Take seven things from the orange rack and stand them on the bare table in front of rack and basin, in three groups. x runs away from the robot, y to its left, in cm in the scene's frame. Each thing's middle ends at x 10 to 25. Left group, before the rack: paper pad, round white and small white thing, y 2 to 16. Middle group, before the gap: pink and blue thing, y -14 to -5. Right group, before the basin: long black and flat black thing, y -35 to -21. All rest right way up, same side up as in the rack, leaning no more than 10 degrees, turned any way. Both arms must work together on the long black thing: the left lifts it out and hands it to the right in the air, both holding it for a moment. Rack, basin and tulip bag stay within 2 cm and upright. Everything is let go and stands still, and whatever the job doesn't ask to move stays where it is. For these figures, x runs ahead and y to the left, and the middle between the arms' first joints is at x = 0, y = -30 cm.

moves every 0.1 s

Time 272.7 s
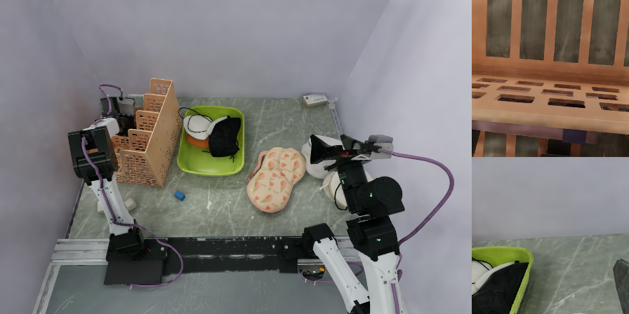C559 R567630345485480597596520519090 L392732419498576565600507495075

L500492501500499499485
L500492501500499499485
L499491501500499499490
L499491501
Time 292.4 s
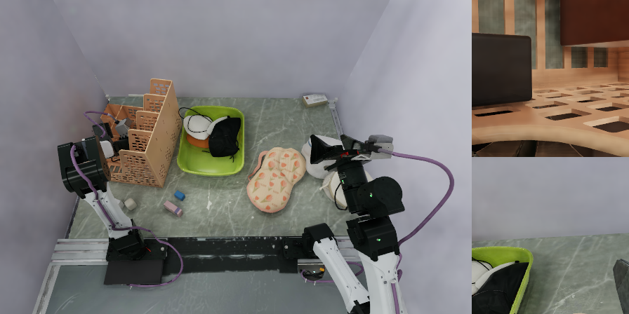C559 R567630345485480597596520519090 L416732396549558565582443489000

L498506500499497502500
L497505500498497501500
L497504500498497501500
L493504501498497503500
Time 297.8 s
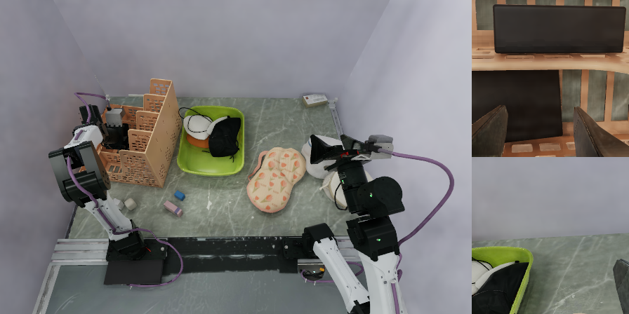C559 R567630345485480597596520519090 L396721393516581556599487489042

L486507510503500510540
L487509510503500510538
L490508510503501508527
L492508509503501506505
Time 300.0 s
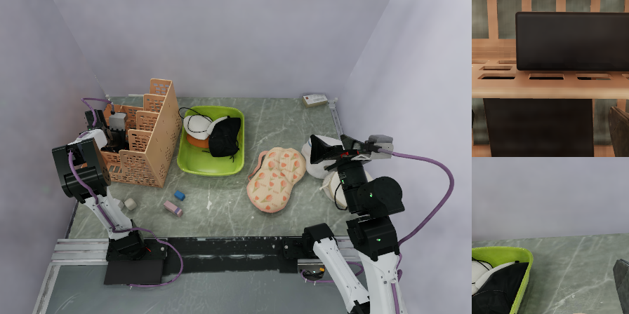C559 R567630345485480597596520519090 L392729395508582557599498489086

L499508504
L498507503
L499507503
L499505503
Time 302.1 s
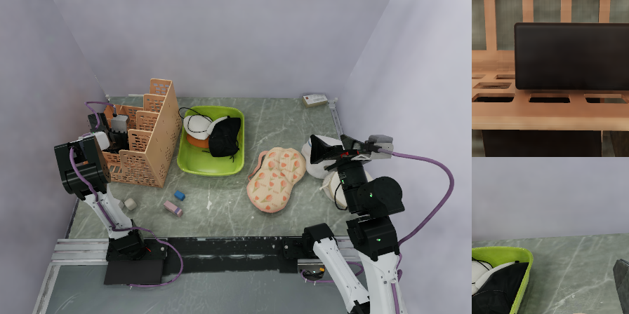C559 R567630345485480597596520519090 L392734396507581558599499489081

L500502499499501500460
L500501499499500500460
L500501499499500500460
L500501499499500500460
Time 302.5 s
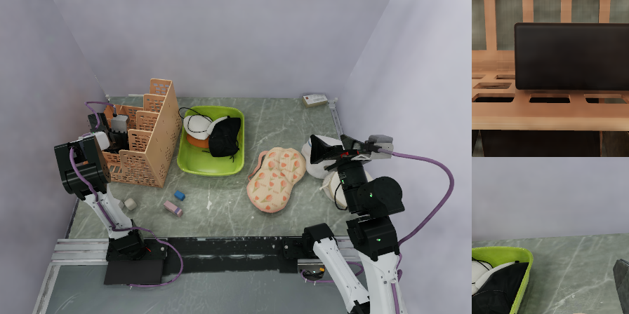C559 R567630345485480597596520519090 L392734396507581558599499489077

L500493499
L500485499
L499466499
L498447499
L496426500
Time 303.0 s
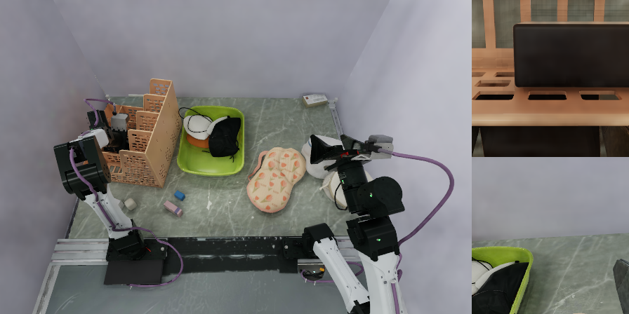C559 R567630345485480597596520519090 L392730396508583555599498489077

L494410499
L495423499504500501490
L497446497504501501490
L498468496503501501490
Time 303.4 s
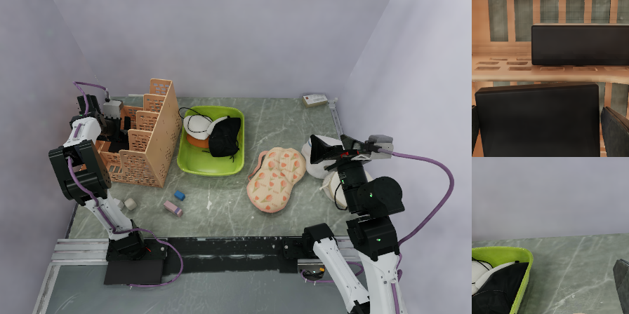C559 R567630345485480597596520519090 L391715396508583555599498489077

L498478497503501500490
L497477500505500501490
L497477500504500501490
L497477500504500501490
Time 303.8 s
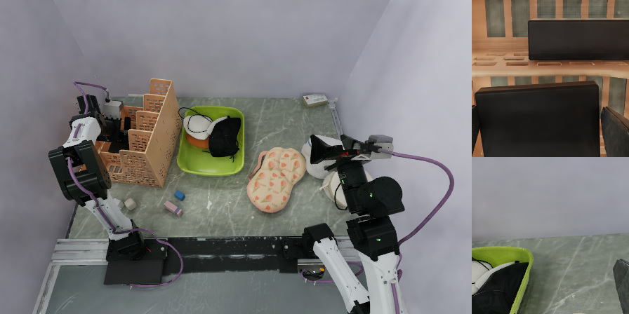C559 R567630345485480597596520519090 L392714396508583554599498488077

L497479500504500501490
L498486502504500501490
L500495504
L501501505
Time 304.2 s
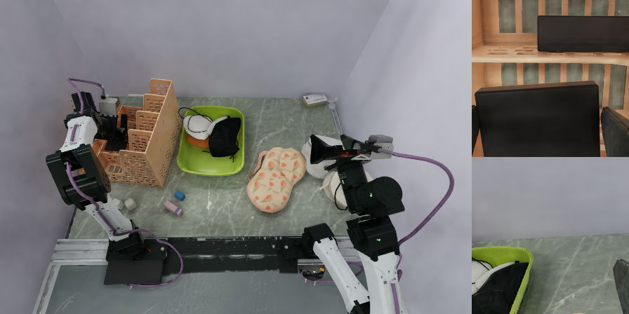C559 R567630345485480597596520519090 L390708395507582557599500489077

L501503505
L501503504
L501503504
L501503504
L501503504
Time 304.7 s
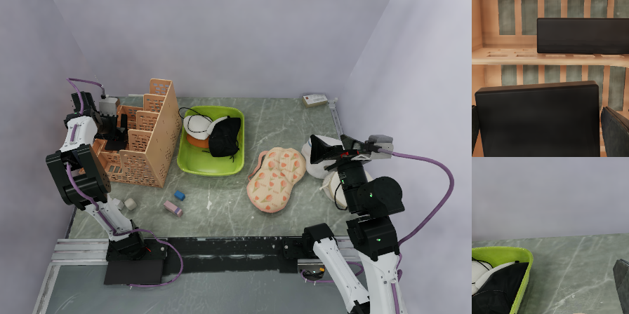C559 R567630345485480597596520519090 L390708395507582557599500489077

L501503503
L500504502
L500504500
L500504500
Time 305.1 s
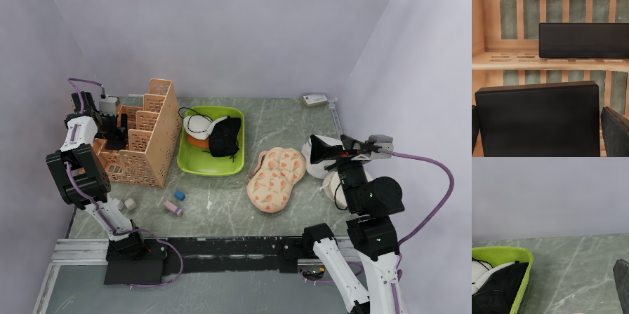C559 R567630345485480597596520519090 L390708396507581558599500489077

L500503499
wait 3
L499493494
L497487489499499500490
L495477477498497501490
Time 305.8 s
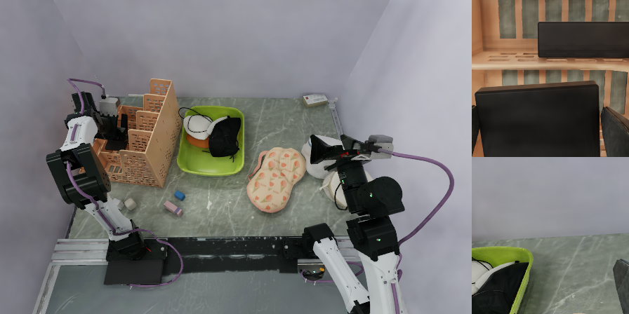C559 R567630345485480597596520519090 L390709396507582557599499489077

L492468465497495502490
L491460455498494504490
L491459450497493505490
L493466446495492505490
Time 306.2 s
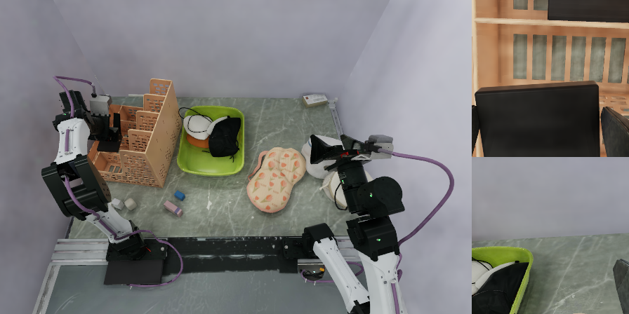C559 R567630345485480597596520519090 L388697387503581559600502493077

L496485455493493503490
L498493452491493503490
L500495449490492503490
L500491442490491503490
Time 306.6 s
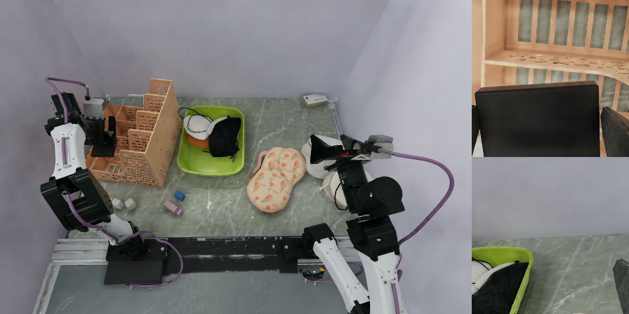C559 R567630345485480597596520519090 L388692377498582557600504498077

L499490451492492503490
L501490450492491503490
L505493448491491503490
L507494442490490503490
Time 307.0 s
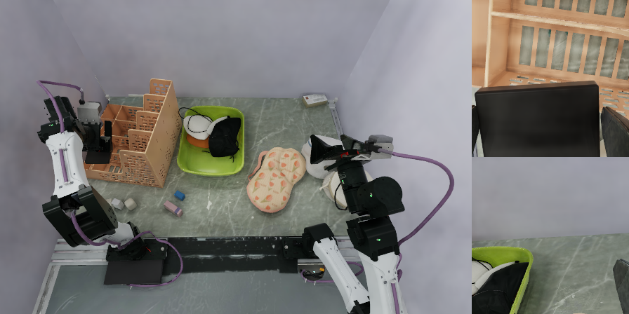C559 R567630345485480597596520519090 L389686367493583555600507502077

L505495450491491503490
L509494451492490502490
L515497452491490502490
L521498447490489501490
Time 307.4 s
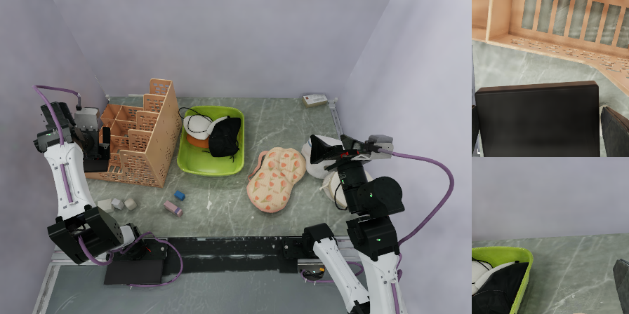C559 R567630345485480597596520519090 L392682356487584553599511507077

L517499455491491501490
L524502461492493501490
L530507465491495500490
L540508466491497500490
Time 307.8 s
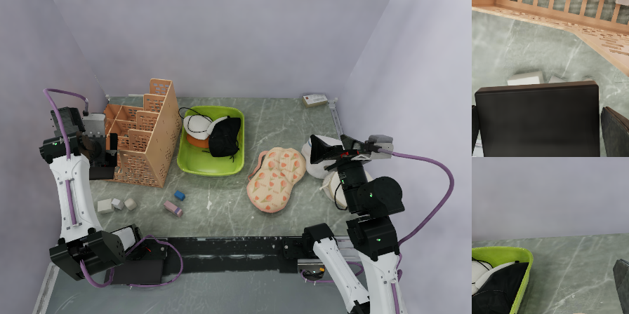C559 R567630345485480597596520519090 L401679349486585551599512507077

L528507470492495500490
L526508473493495501490
L527512477493496501490
L536515479493499501490
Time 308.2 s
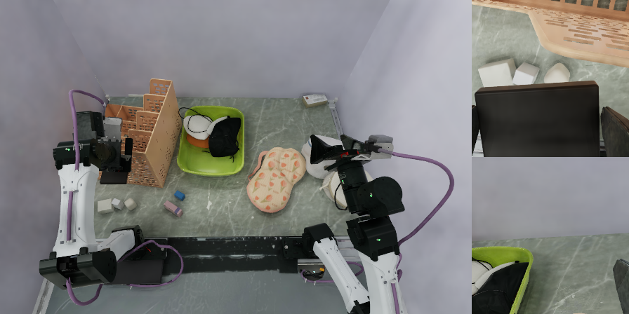C559 R567630345485480597596520519090 L413679345489586551599512501077

L527513481494498501490
L523513482495496502490
L523514483496496502490
L531516484496499503490
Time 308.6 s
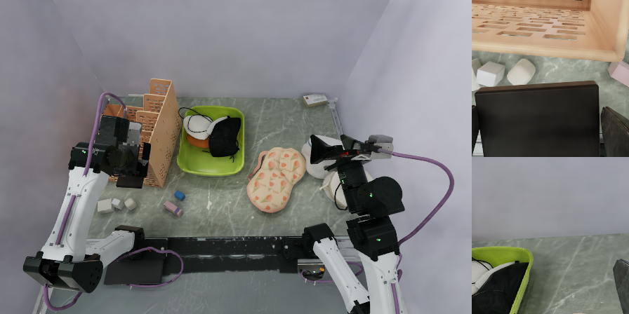C559 R567630345485480597596520519090 L426681343495587550599510492077

L522514485497498503490
L518515487498495503490
L519517489499495503490
L526520490499497503490
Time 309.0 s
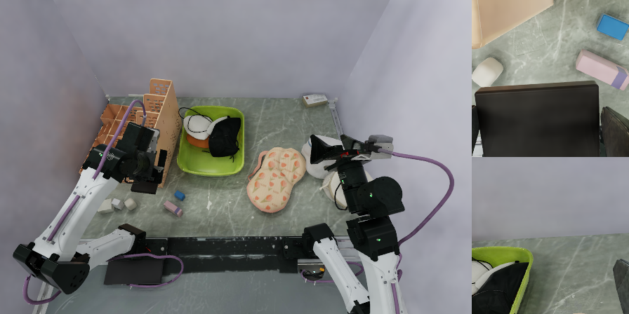C559 R567630345485480597596520519090 L436684341499587549599509487077

L519516494500497503490
L518518499502494502490
L520520501503493502490
L527524500504494502490
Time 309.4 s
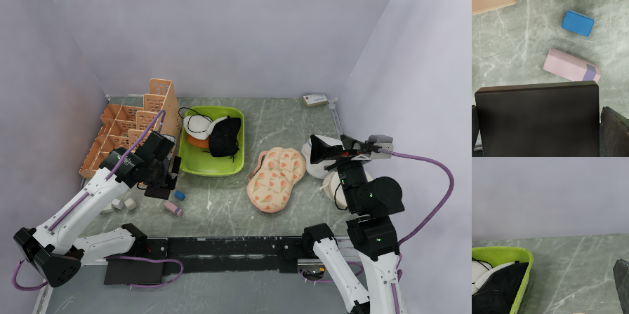C559 R567630345485480597596520519090 L448689338502588548598508481077

L520519501503494502490
L518520504504492501490
L519522505505490500490
L524528504505491500490
